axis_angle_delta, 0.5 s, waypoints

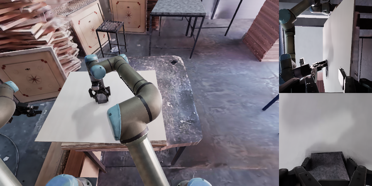R 546 244 87, -29 -6 -95, -13 99 -2, 73. L 430 630 128, 6 -99 -10, 0 10 -100, 46. Camera -60 -54 895, 64 3 -77, 3 -100 -2

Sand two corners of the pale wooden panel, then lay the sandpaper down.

right position: -2.4 2.4 0.1; rotation: -0.03 -0.13 -0.99 1.3; gripper: 6.1
left rotation: -0.56 -0.83 0.02 0.1; gripper: 4.6
